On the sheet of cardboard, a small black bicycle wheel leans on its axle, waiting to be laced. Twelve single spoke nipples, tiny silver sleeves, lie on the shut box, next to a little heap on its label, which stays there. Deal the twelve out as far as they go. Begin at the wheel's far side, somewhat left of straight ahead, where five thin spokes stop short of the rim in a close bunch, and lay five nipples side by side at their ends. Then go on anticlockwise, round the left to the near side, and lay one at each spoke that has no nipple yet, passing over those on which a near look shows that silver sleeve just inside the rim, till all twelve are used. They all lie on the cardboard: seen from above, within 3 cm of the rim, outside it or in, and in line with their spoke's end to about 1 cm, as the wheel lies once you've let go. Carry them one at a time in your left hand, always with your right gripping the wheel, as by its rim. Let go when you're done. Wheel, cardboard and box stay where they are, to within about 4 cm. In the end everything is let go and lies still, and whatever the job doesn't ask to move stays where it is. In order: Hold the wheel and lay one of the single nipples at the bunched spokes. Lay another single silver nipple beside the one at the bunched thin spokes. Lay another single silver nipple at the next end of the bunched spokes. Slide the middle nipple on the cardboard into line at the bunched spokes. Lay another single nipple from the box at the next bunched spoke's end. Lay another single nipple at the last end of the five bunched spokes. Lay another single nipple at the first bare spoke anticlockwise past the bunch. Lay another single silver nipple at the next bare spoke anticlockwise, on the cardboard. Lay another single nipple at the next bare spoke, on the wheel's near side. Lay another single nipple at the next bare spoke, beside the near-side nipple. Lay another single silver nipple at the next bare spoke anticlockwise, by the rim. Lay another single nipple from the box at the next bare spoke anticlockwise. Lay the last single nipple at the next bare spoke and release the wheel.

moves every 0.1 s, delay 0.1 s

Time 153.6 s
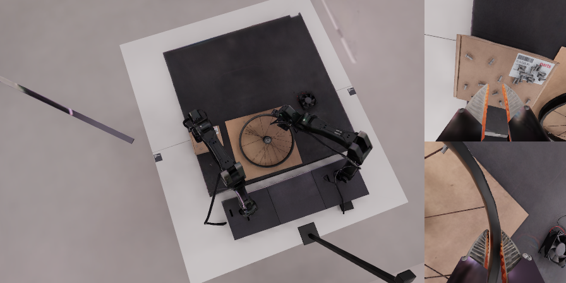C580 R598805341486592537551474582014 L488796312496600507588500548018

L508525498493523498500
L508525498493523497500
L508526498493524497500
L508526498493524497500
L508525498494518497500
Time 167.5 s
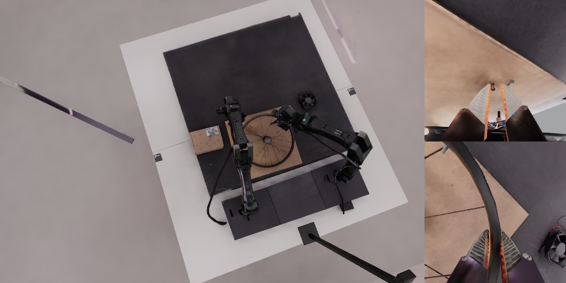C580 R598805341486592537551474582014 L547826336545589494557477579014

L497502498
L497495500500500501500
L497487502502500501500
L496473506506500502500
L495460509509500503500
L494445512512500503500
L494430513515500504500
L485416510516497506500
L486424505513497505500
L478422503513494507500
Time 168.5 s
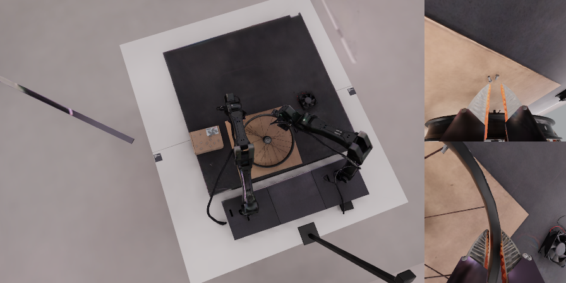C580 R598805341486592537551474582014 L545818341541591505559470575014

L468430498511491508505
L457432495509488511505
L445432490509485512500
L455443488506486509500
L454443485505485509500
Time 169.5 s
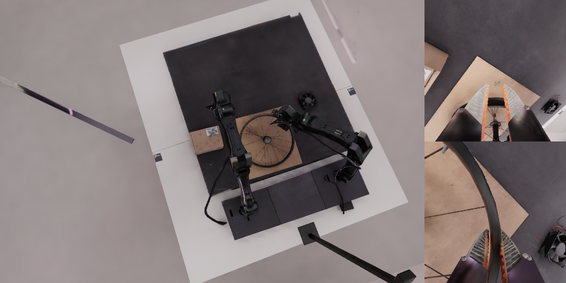C580 R598805341486592537551474582014 L521795342518595526553469579018

L457459469499486508500
L455464466498486508500
L455467464497486507500
L457469463497486507500
L456473461496485506500
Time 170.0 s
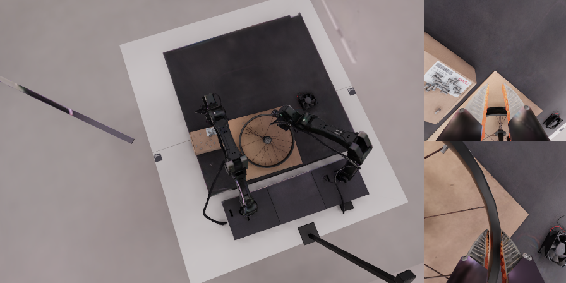C580 R598805341486592537551474582014 L505792338506596526546474585018

L456475459495485506500
L459476461496485506500
L459479459495485505500
L460482459495485505500
L464479463496486504500
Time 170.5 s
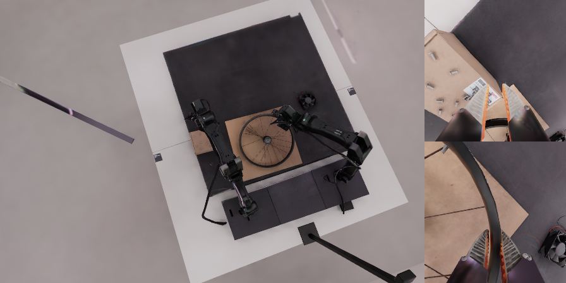C580 R598805341486592537551474582014 L490794329498598521537482591018

L468482465496486503500
L473482468497487503500
L477484471497488502500
L481485472497489502500
L484485474497490501500
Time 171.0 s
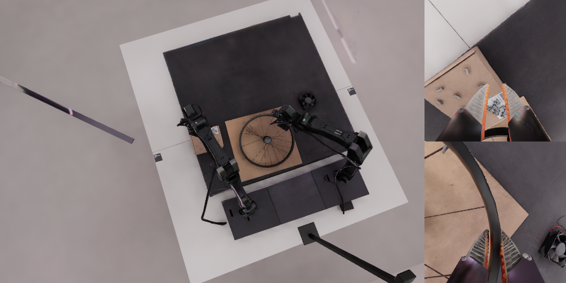C580 R598805341486592537551474582014 L480795322493598517529486595018

L487487476497490501500
L488486477498491500500
L489488477497491500500
L490486479498491500500
L492487479497492499500
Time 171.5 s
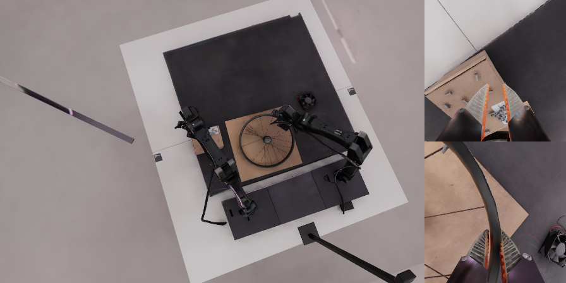C580 R598805341486592537551474582014 L477797319493599514525488596018

L493489479497492499500
L494490479497492499500
L494490480497493499500
L495488481497493499500
L494485482498493500500
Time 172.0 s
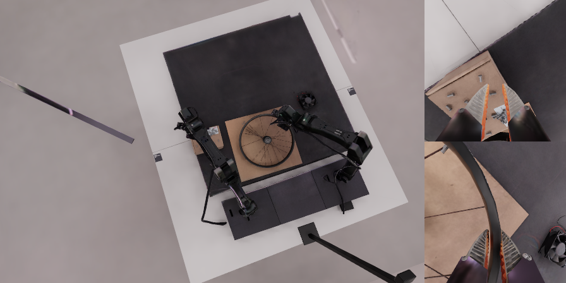C580 R598805341486592537551474582014 L476798318493599513524489597018

L494485483498493500500
L494484483498493500500
L495485485499494500500
L498485488499496500500
L502485493
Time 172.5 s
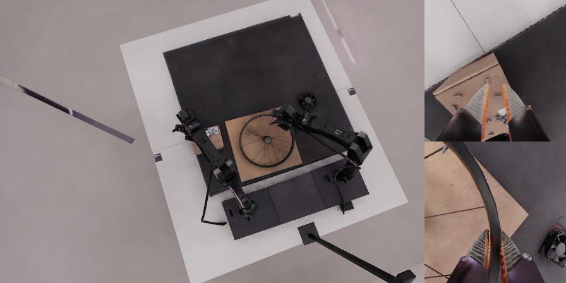C580 R598805341486592537551474582014 L474798315493599511518490598018

L503485497
L503487500
L502491501
L501498501
L501502502
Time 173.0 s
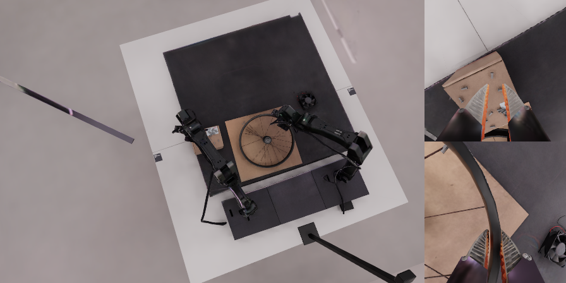C580 R598805341486592537551474582014 L474794314492599512517490598018

L501504502
L501504502
L501504501
L500504501
L500504501
L500504501
L500504501
L500504501
L501514501498500498500
L501523501496500497500
L501524501496500497500
L502530500495500496500
L502532499494500495500
L502532499494500495500
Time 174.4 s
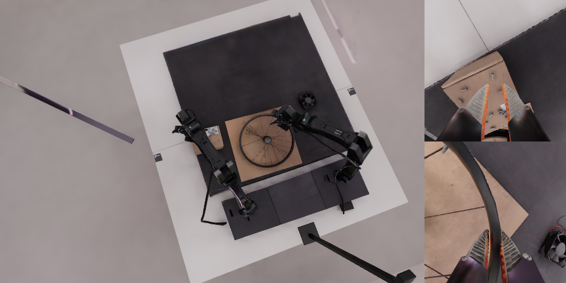C580 R598805341486592537551474582014 L474796314493599510517491598018

L502532499494500495500
L502525500496500496500
L502519500497500497500
L502518500497500497500
L502518500497500497500
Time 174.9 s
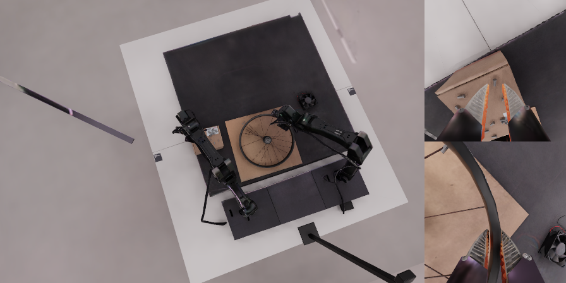C580 R598805341486592537551474582014 L475802313496600506517494598018

L502520499497500497495
L502521499497500497495
L503520499497500497500
L503521499496500497500
L503520499496500497500
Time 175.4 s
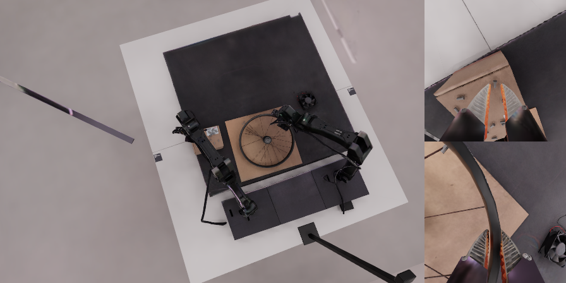C580 R598805341486592537551474582014 L475803313496600506516495598014

L502520499497500497500
L502518499497500497500
L502516500497500498500
L502515500498500498500
L502510500
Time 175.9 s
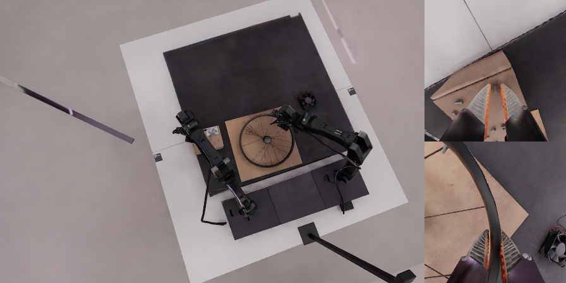C580 R598805341486592537551474582014 L475806313498600504516496599014

L502507500
L502507500
L502506499
L502506499
L502506499
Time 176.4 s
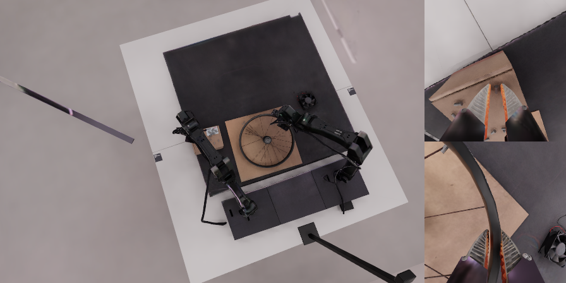C580 R598805341486592537551474582014 L475806313498600504516497599014

L502506499
L502506499
L502506499
L502506499
L502506499
L503508499
L503509499498500498500
L503509499
L502508499
L502508500499500498495
L502508500499500498495
L502508501499500498495
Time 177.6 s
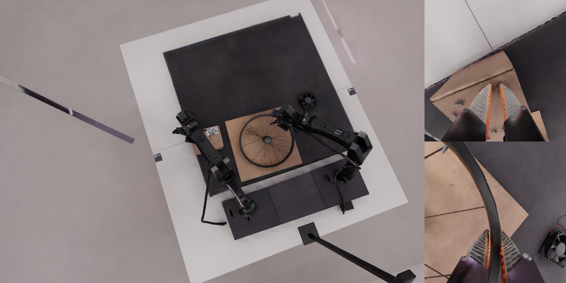C580 R598805341486592537551474582014 L475806312498600503516497599010

L502508502
L502508502
L502508501
L502508501
L502508501
L501494502502500500500
L500480504505500503500
L506471511507502503495
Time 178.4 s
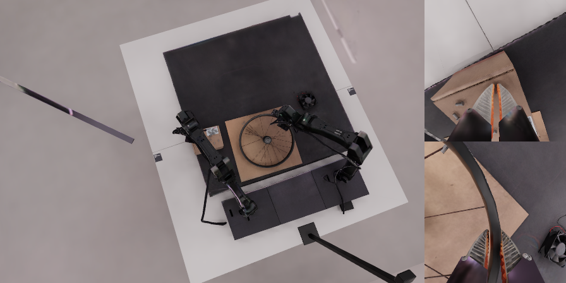C580 R598805341486592537551474582014 L475806312498600503516498599005

L512463518510504503495
L524462527512506501500
L532461534514508500500
L530462531513507499500
L531463530513507498506
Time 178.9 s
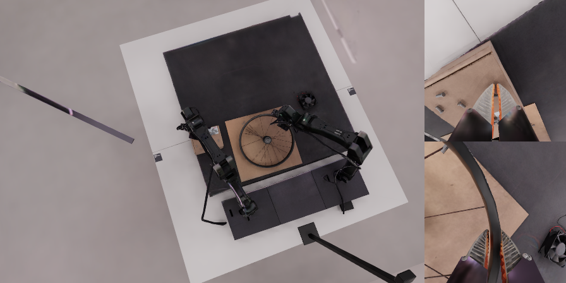C580 R598805341486592537551474582014 L482805319500600506523494597004

L532464528513506497500
L538471525510507495500
L530474519509505496500
L532475517508505495500
L535479515507505494500
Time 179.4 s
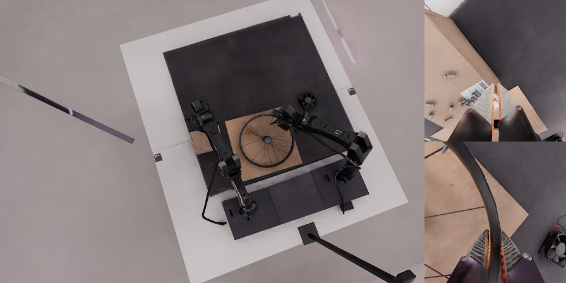C580 R598805341486592537551474582014 L494802329505599514531485594004

L541480516506506493500
L536481514506506494500
L539483512504506494500
L540486510503506493500
L543489509502507492500
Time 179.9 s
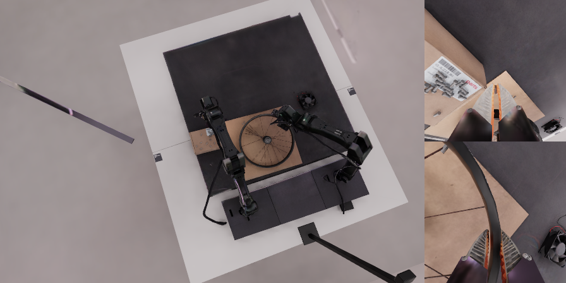C580 R598805341486592537551474582014 L507802334513598516538480590005

L537489506501506493500
L538490504501506493500
L539489504501506493500
L544490504501506492500
L546493502499507491500
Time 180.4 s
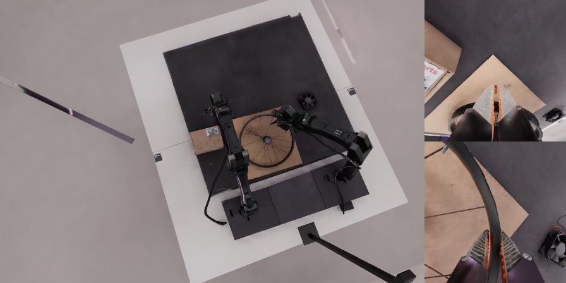C580 R598805341486592537551474582014 L522804338521597514545478587005

L544497500498506491500
L536497498498505492500
L527492497499503493500
L522490496500503494500
L518492495499502494500
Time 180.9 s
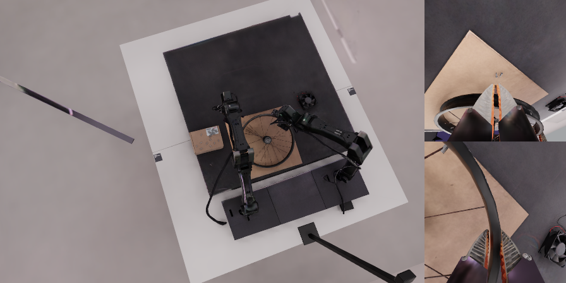C580 R598805341486592537551474582014 L535807340528595510550477583005

L517493494499502494500
L515492496500502494500
L514492496500502495500
L512492497500502496500
L510494496500503496500
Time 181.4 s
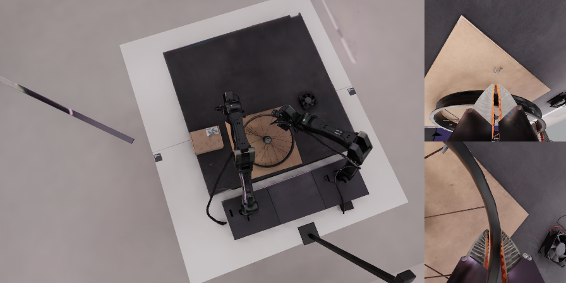C580 R598805341486592537551474582014 L539809339532594506551477583005

L510496494499503496500
L508494495500503496500
L507491496501503497500
L506489497501502497500
L506488498502502497500
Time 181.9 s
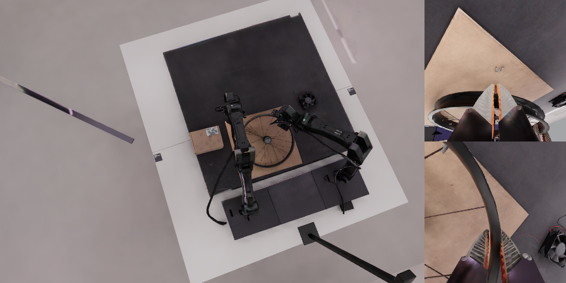C580 R598805341486592537551474582014 L541811338534594504551478583005

L506487498502502497500
L506488498502502498500
L505487499502502498500
L503487499502502499500
L502486500503502499500
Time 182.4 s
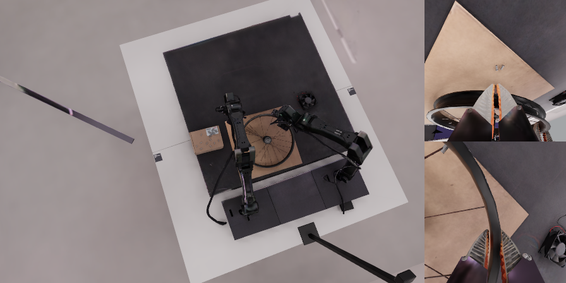C580 R598805341486592537551474582014 L542812337535593503552478583005

L500487500
L500488500
L499488500
L499489500
L499492500
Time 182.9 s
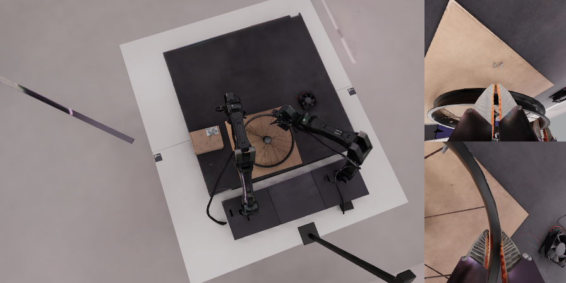C580 R598805341486592537551474582014 L543810337536593504553476582005

L499496500
hold
L499503500
L499503500
L499503500
L499503500
L499503500
L499503500
L499503500
L499503500
L500503500
L500510499497500500500
L500517498496500500500
L500527496493499499500
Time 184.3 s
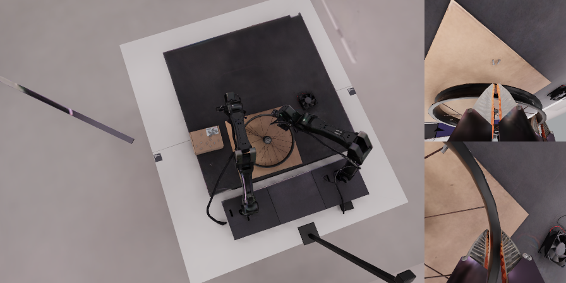C580 R598805341486592537551474582014 L543808337536593505553475581005

L500539494491499499500
L500546492489499499500
L501545491489500499500
L501539492491499499500
L500534492492499499500
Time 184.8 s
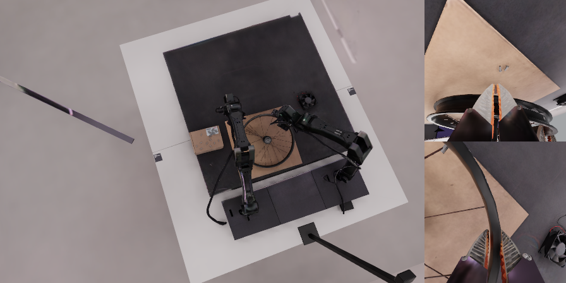C580 R598805341486592537551474582014 L543816336538593498552480583005

L500529493493499499500
L500529494494499499500
L501529494494500499500
L501528494494500499500
L501528494494500499500
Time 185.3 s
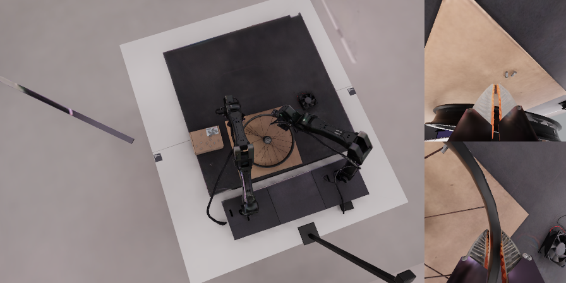C580 R598805341486592537551474582014 L543821334538592494552483584005

L501525495495500500500
L501523495495500500500
L500522495495500500500
L500522495496499500500
L500521496496499500500
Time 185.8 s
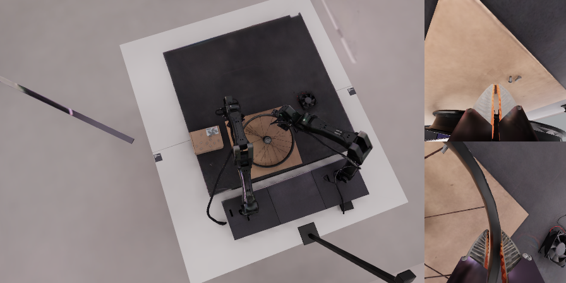C580 R598805341486592537551474582014 L543823334539592492552485584005

L500519496496500500500
L499516498
L499515498
L499515498
L500512498
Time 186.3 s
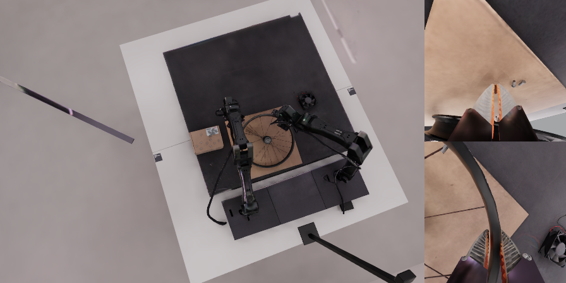C580 R598805341486592537551474582014 L543826333539592490552487584005

L499506500
L499506500
L499506500
L499506500
L499506500
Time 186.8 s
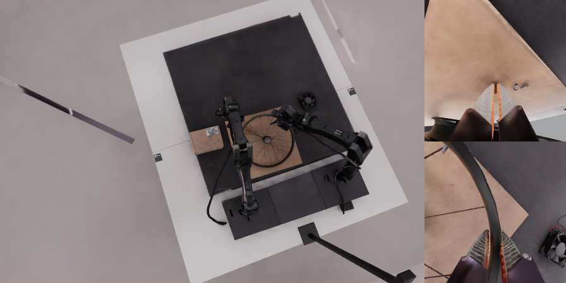C580 R598805341486592537551474582014 L543827333539591489552488584005

L499505500
L499505500
L500505500
L500505500
L500505500
L500505500
L500505500
L500505500
L500505500
L500505500500499500514
L500505500500499500509
L499505499499500500505
L497505495
L498505496
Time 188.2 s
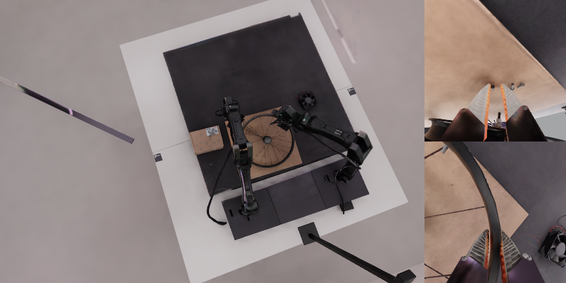C580 R598805341486592537551474582014 L544827334541591491552485584014

L498505496
L498505496
L497498498500500502500
L497490501502500503500
L496482503504500503500
L495474505506500503500
L499470510506493499500
L504466516506487496500
L506465519505483492500
L508465521505481490500
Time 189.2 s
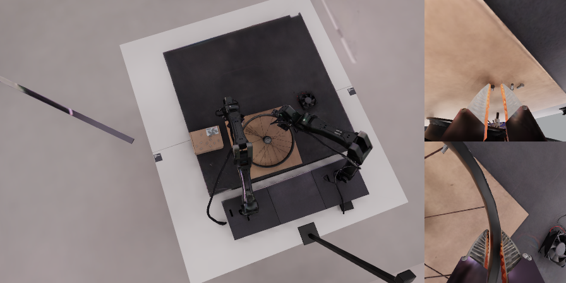C580 R598805341486592537551474582014 L544826334541591492548486587014

L508466520504481488500
L505472514499479487500
L501475511496476486500
L498479507494477488500
L497481503493480490500
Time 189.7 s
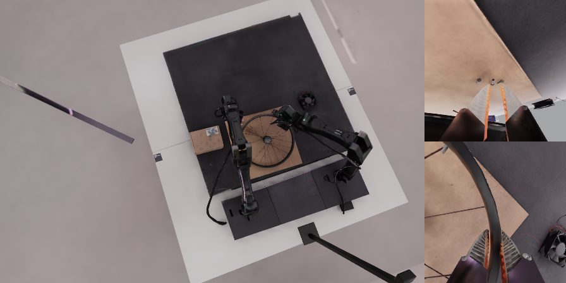C580 R598805341486592537551474582014 L546824339551586501527484595014

L499481502496486492500
L501479503499491494500
L502477503501494495500
L501478502501495496500
L501478502501496496500
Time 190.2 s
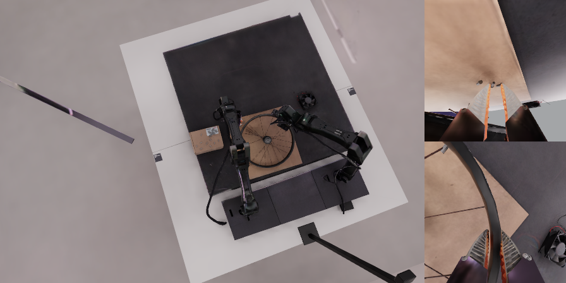C580 R598805341486592537551474582014 L545825339554584502515488598014

L500478501501496497500
L500479501502497497500
L499480501502498498500
L500481500
L500483500
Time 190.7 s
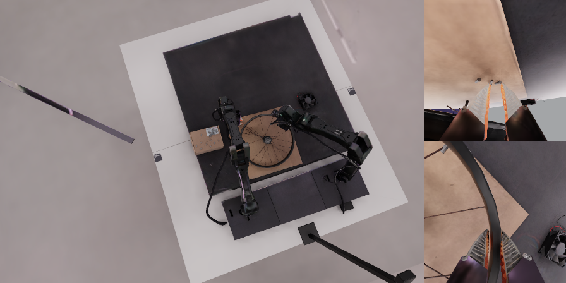C580 R598805341486592537551474582014 L545824340557582503511488599014

L501485500
L501491499
L501499498
L501503498
L501504499
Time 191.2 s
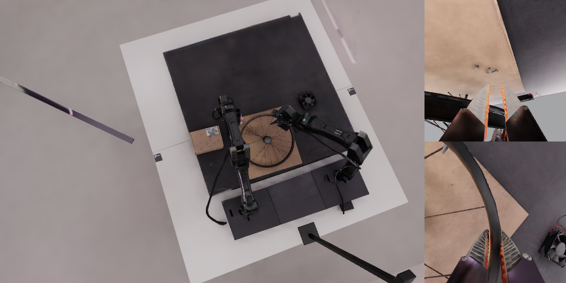C580 R598805341486592537551474582014 L545818340557582505511486598014

L500504499
L500504499
L500504499
L500503499
L500503500
L500503500
L500502501
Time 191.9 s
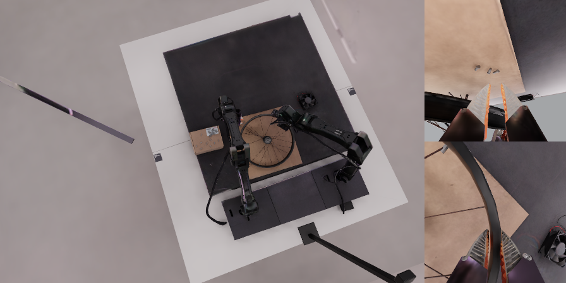C580 R598805341486592537551474582014 L546819340557582505511487599014

L500502501
L496502496500502500500
L492503492500503500500
L491506488499504500500
L491508486499505499500
L492503491501504500500
L496501494501504500500
L499500497501504500500
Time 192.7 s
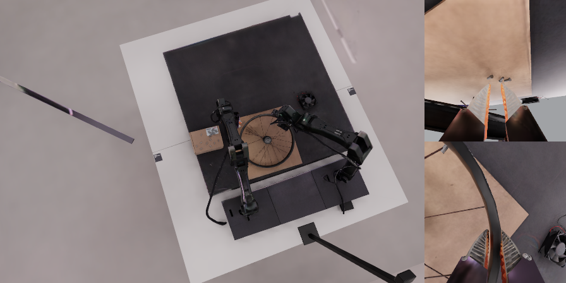C580 R598805341486592537551474582014 L544823335559581500513491599014

L501501499502503500500
L501501499501503500500
L502504498
L503505499500503500500
L503505499
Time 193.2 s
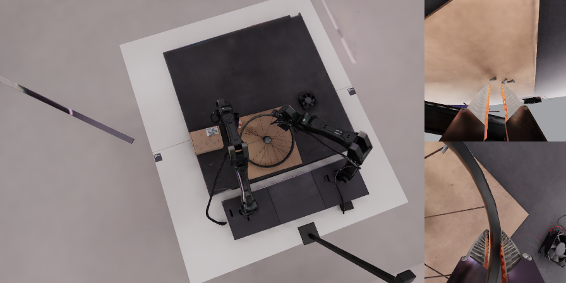C580 R598805341486592537551474582014 L544824334559581499514491599014

L503503500
L502503500
L501503500
L501503500
L501503500
L501503500
L500504499
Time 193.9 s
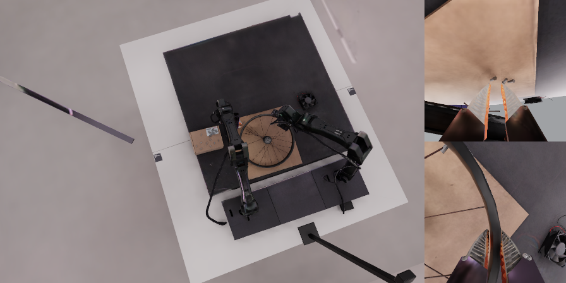C580 R598805341486592537551474582014 L544823335559581499515490598014

L501506498
L501507498
L501506498
L500504499
hold
